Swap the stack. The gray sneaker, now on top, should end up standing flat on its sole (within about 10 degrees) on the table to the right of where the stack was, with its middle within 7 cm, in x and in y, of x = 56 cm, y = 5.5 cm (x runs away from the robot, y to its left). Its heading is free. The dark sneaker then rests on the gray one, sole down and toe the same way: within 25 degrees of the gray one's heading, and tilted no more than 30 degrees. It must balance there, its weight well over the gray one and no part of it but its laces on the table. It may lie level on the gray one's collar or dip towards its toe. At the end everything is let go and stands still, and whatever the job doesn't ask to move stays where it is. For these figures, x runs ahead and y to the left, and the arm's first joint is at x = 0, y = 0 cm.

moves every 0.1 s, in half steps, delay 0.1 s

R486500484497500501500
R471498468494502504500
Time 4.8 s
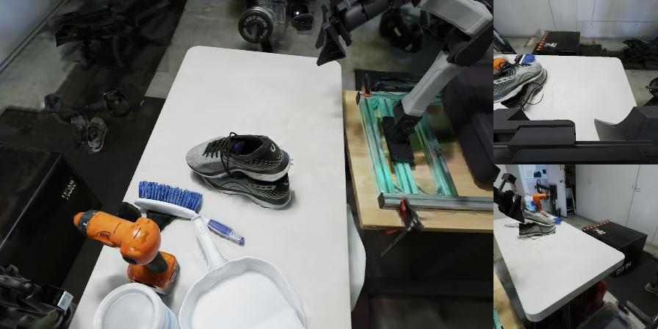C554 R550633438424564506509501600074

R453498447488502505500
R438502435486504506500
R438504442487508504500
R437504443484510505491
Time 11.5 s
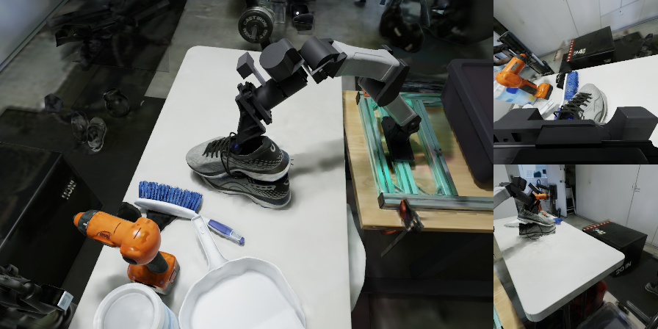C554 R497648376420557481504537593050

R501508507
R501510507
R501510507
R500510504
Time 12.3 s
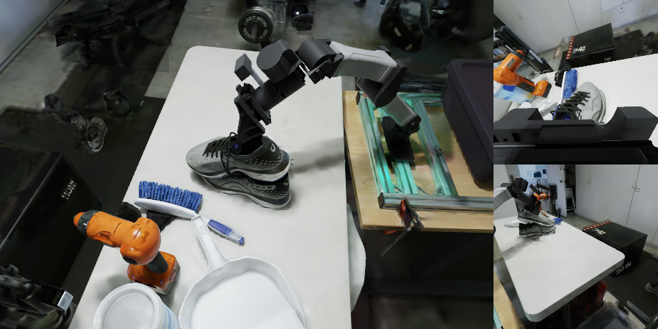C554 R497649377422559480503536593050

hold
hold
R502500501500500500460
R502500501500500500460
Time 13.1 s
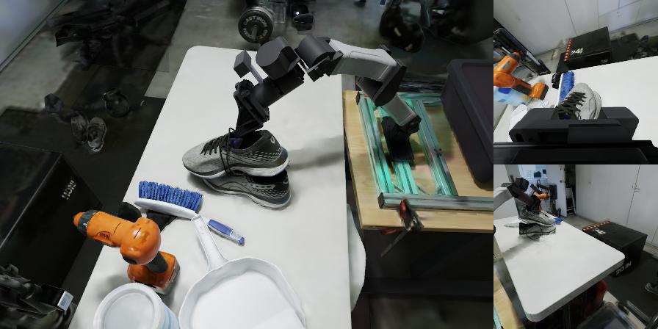C554 R496649380421559483505534594022

R505502482495496497479
R505498485500498504490
R507492486504500511490
R507482490513502522490
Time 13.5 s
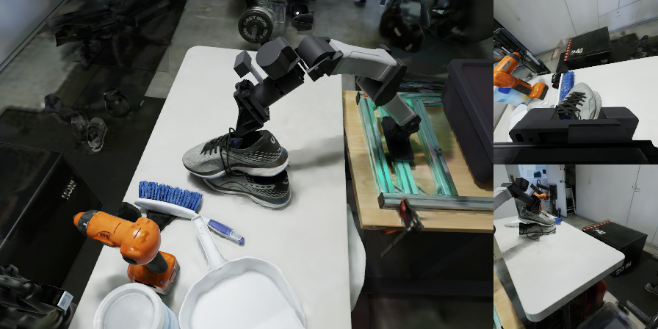C554 R496649380421558483505534594022

R505472494520504530490
R503462499527506540490
R504452500531506545481
R502444505534510548481
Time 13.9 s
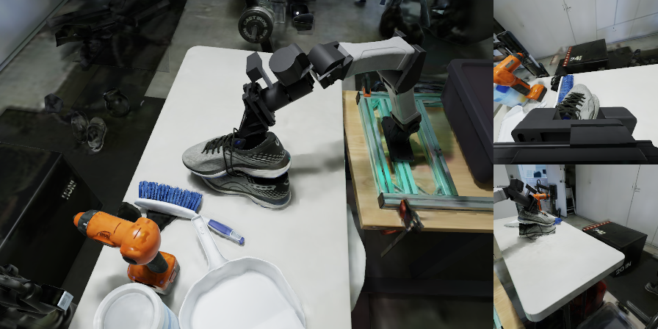C554 R498648379414550489502526597020

R497436514537512552481
R493430523534514553490
R488422532531518554490
R484420537525518548490
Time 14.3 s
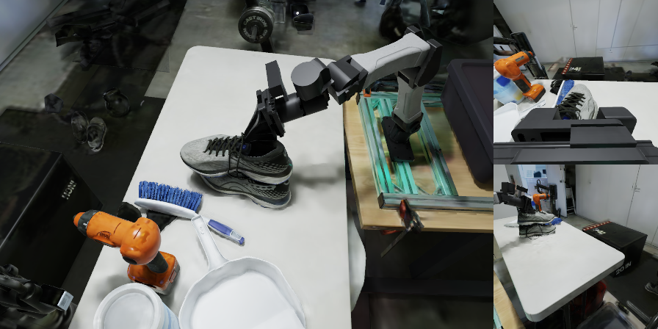C554 R501648375407537493496510599020

R479420546522522545490
R477428549518524536490
R477434554512524529490
R481440555510524525490
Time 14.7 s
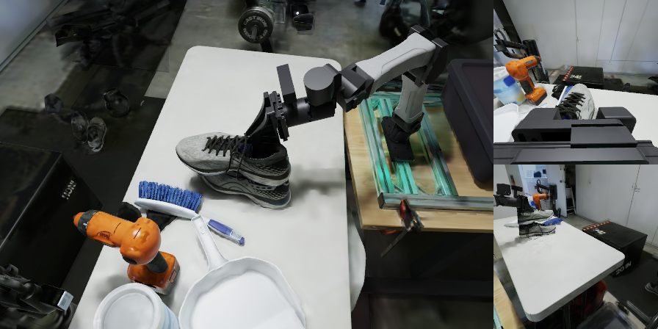C554 R502645373404527493493503600019

R482442554508524524490
R482442554506524523490
R484444555507524521490
R485446553506522519490
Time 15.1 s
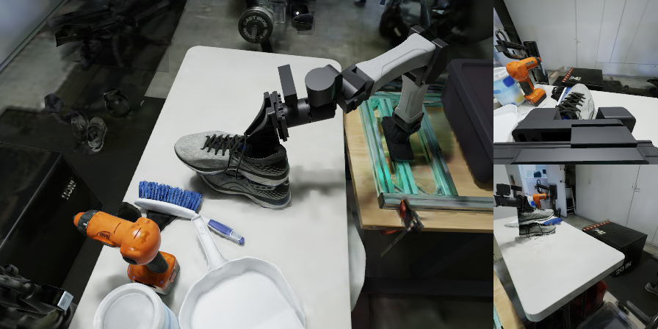C554 R501644373403525494494501600019

R487450547503520517490
R491454536499516515490
R495456518493510514490
R501460498492502512490
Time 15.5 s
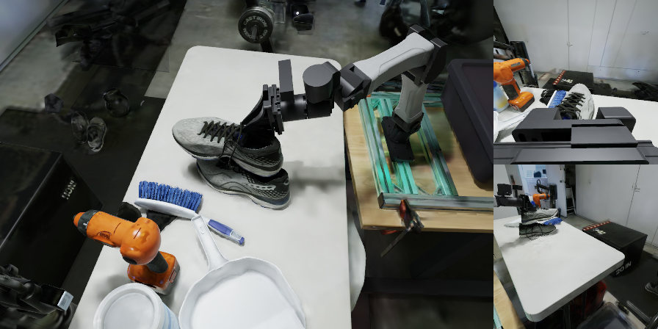C554 R499642381402521504503495600019

R505468487491496509490
R505474487493496505490
R505480489494496504490
R504484491495496502490
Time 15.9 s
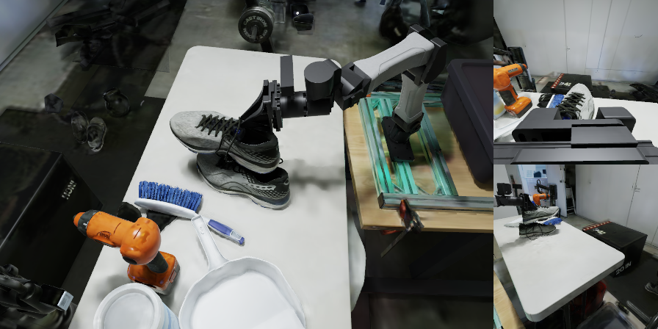C554 R498640382402518506505496600019

R504486491495496502490
R503490490
R502494492
R501498494
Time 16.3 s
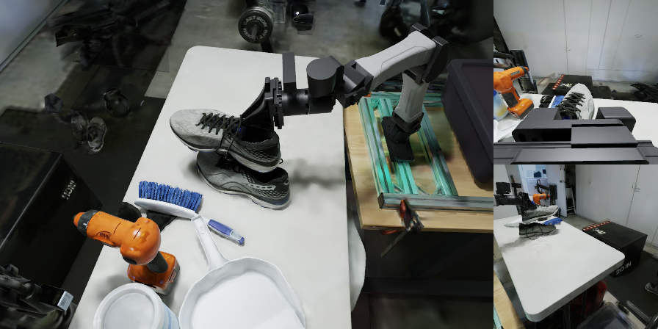C554 R499638381402517505505498600019

R500498496
hold
hold
hold
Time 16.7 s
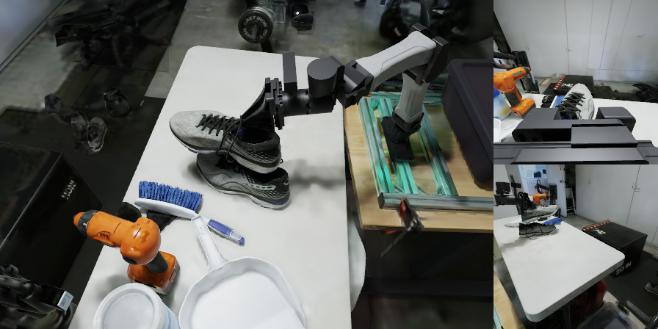C554 R499638380401517504504499600019

hold
R500506500
R500506500
R500506500
R504506522500498496490
R507506544498496495490
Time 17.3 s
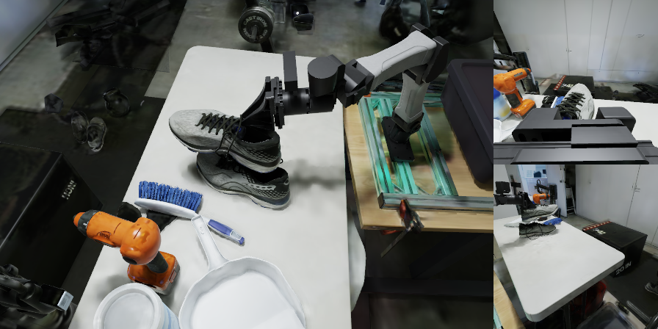C554 R499637380401516503503499600019

R514506570497494492490
R515510595496494489490
R514518601497494487490
R513532594497492487490
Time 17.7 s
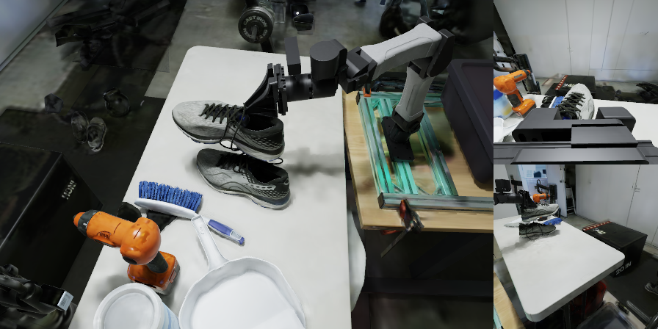C554 R501634390401517500501502600019

R518546581497486483490
R519556574496484480490
R512552547497484483490
R512562547498486486490
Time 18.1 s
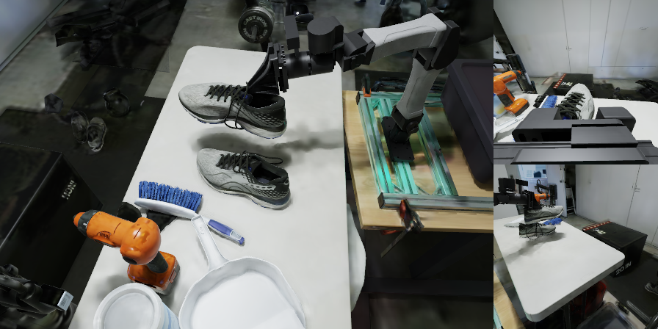C554 R503634406402520498499505600019

R516570548497486487490
R516578557496484487490
R511578559496486489490
R505574561496488496490
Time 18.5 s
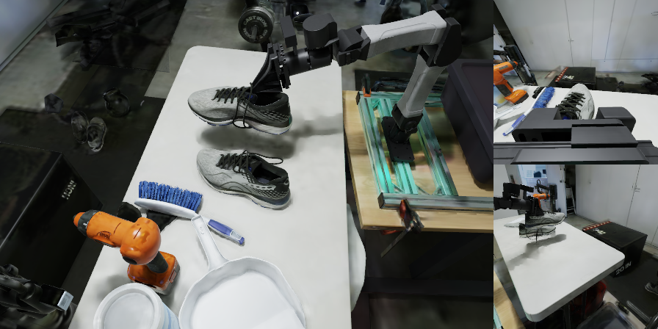C554 R506643415404528493495508600019

R504558540498490499490
R503558529497488501490
R502558528498486504490
R503560530497486505490
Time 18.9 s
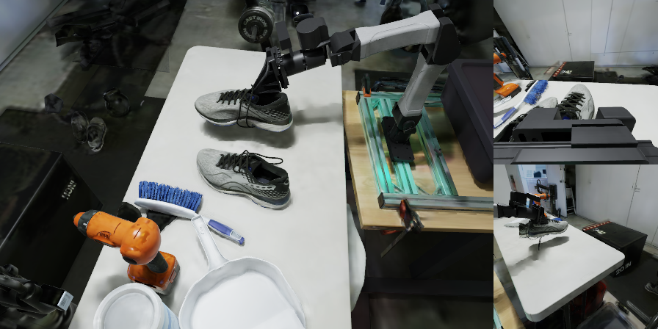C554 R507653423406532491494511599019

R503560533498490504490
R502544528501492503490
R499536515500492504490
R497534510500492504490
